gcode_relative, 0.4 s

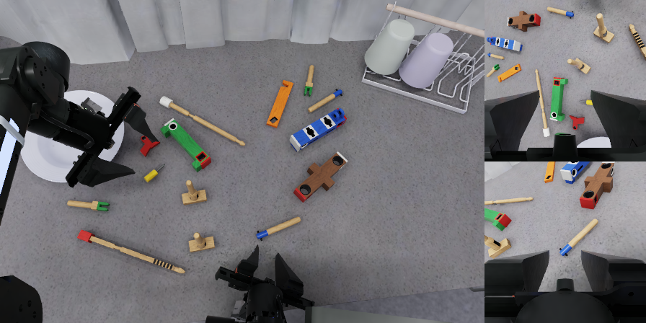R 235 -70 73, 75 -31 -58, -55 -78 -29, 42. L 433 94 204, -12 -51 -85, -47 78 -40, 65. Camera 157 6 756, 36 -11 -92, -29 -96 1

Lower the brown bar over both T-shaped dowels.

T1 G91 G1 X-1.1 Y-36.6 Z-5.9 A9.3 B3.3 C-11.9 S42.5
T2 G91 G1 X0.0 Y0.0 Z0.0 A0.0 B0.0 C0.0 S66.2
